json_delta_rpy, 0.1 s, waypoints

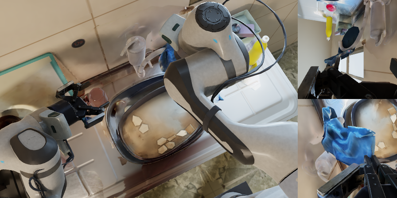R 490 -226 433, 17 1 -99, -94 30 -16, 9. L 518 32 415, 28 -84 -47, 95 32 -1, 85. Camera 182 28 1303, 27 -13 -95, -44 -90 0

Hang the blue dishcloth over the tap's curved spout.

{"right": {"position": {"x": -14.1, "y": 6.8, "z": -68.3}, "rotation": {"roll": -7.3, "pitch": -5.7, "yaw": 1.0}, "grip": 0.00}, "left": {"position": {"x": 0.1, "y": 0.0, "z": 0.1}, "rotation": {"roll": -0.4, "pitch": 0.1, "yaw": -0.3}, "grip": 0.96}}
